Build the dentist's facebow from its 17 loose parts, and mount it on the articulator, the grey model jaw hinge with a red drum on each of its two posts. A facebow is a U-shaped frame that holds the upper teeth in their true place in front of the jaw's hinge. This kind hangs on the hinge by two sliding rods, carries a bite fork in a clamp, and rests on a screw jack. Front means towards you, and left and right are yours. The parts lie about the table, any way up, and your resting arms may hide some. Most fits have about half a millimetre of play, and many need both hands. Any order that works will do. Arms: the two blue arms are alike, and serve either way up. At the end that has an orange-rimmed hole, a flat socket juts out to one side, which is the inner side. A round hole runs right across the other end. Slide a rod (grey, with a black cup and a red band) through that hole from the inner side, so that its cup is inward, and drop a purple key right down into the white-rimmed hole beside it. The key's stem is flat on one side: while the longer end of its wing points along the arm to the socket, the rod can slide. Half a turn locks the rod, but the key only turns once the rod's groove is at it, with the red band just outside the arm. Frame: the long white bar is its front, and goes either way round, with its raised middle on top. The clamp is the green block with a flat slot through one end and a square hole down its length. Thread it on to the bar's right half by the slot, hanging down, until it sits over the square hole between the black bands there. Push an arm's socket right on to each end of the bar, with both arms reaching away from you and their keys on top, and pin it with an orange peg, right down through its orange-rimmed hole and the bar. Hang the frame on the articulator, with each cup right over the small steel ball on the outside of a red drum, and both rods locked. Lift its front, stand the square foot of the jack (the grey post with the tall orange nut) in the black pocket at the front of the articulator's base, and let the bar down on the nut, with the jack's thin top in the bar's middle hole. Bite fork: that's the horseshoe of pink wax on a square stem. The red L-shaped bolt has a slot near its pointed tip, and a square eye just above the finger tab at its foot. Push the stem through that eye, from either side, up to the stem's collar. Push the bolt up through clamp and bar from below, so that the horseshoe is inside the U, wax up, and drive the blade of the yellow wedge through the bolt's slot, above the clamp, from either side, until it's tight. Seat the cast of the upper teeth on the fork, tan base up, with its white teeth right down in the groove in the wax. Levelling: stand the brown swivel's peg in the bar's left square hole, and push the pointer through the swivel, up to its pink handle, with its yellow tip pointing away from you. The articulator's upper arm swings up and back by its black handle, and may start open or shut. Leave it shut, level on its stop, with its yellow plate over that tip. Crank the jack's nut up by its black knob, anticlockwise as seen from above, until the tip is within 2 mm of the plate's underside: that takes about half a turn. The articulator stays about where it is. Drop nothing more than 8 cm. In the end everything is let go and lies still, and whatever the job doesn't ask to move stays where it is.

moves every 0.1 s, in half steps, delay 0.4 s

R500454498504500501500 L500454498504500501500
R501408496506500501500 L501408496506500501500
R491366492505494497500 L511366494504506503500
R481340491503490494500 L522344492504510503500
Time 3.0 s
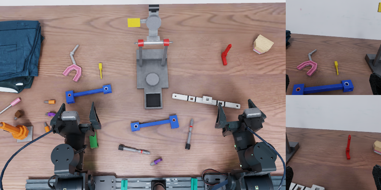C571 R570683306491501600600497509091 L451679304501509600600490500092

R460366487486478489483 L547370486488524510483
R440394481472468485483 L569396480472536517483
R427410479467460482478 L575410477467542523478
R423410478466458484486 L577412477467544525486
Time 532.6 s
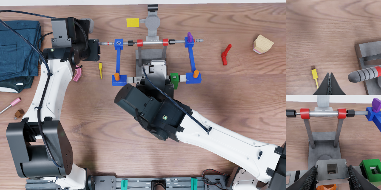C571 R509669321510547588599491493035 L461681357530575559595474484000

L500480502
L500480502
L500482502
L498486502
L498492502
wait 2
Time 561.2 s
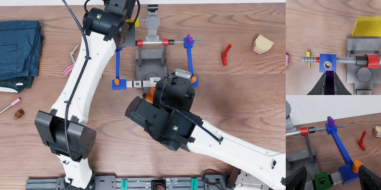C571 R525664317531528591595495469059 L482665356496589545600501505008

L496514491
L495516493496504501500
L496502497498504500500
L500490502502504500500
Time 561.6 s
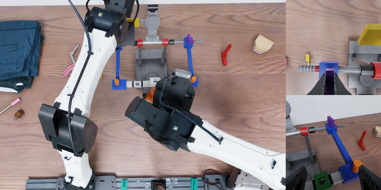C571 R525664317531528591595495469059 L481667357496589545600501505008

L500490502
L500492502
L498494502
L498494502
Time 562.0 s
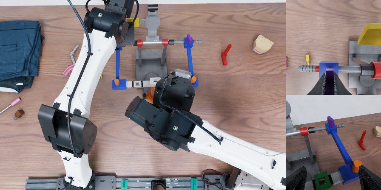C571 R525664317531528591595495469059 L481667357497589545600501505008

L498494502
L498494502
L500494502
L500494502
L498494502
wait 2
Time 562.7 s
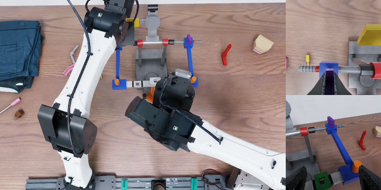C571 R525664317531528591595495469059 L481667358497589546600501505008

hold
L498496500
L498496500
L496496499
L496496497
L496500497
hold
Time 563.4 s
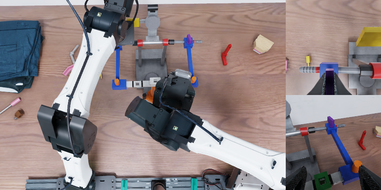C571 R525664317531528591595495469059 L481666358497588547600501504008

hold
hold
hold
hold
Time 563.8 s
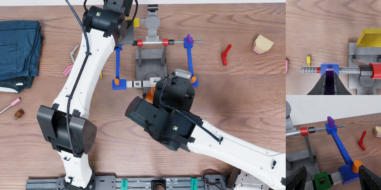C571 R525664317531528591595495469059 L481666358497588547600501503008

hold
L497516493498500500500
L496534487494498501500
L496540487494498501500
L497540491493500503500
L499534494
L499538494494500501500
L499538494494498501500
